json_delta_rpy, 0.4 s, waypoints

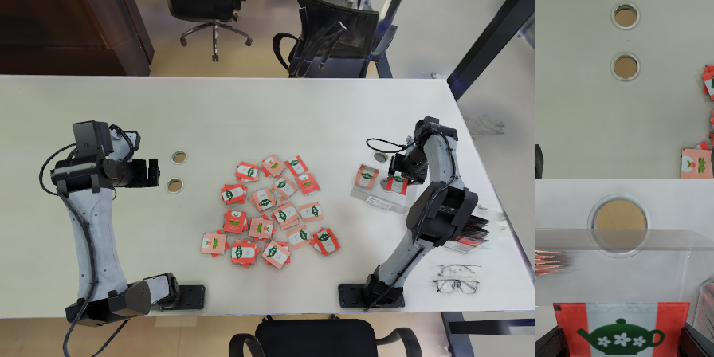R 358 -432 113, -1 -1 -100, -36 -93 1, 63. L 273 356 305, 48 1 -88, 2 -100 0, 98. Camera -88 38 969, 46 -3 -89, -1 -100 2

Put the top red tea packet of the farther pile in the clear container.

{"right": {"position": {"x": -1.4, "y": -2.7, "z": -29.9}, "rotation": {"roll": 1.1, "pitch": 0.0, "yaw": -0.8}, "grip": 0.61}, "left": {"position": {"x": 0.0, "y": 0.0, "z": 0.1}}}
